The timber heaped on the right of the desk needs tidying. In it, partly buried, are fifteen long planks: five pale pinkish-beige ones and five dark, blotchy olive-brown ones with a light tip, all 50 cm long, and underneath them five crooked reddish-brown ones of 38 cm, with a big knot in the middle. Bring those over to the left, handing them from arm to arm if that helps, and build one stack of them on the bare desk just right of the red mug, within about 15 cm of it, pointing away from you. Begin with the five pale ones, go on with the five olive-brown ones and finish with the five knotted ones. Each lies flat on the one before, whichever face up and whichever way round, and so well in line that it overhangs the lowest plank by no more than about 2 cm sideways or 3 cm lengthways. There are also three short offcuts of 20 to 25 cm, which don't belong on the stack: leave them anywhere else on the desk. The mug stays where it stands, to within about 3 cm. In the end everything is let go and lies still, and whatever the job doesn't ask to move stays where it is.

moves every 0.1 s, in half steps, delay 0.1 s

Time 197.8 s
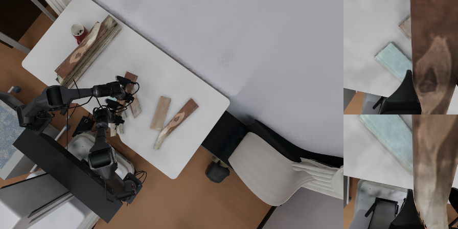C585 R420832272500600498594499466073 L431834303499600499594501466060

R500500500500500500526 L500498503
R499502498500500500511 L501496504
L501496504
L500496503
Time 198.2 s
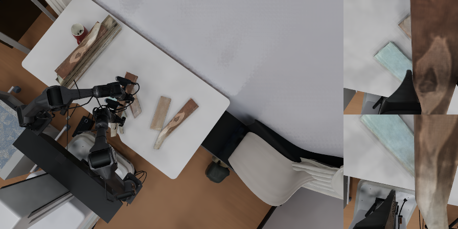C585 R419832272500600498594499466099 L431834303499600499594501466060

R500502497 L501498504
R502502496 L500498503
R504490495 L498498504
R506478495 L498498504
R526472485 L487492520
R545472474497502500500 L475488534500504500490
